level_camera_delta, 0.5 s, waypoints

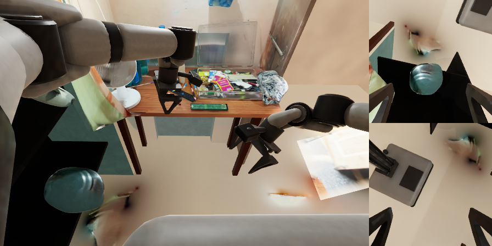R 171 456 302, -52 82 -24, -42 0 91, 89. L -65 388 471, -16 99 -5, 27 -1 -96, 84. Base. Camera 619, 0 72 70, 100 0 0

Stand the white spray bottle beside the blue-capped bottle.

R500500500500500500499 L500500500500500500500 B524498500
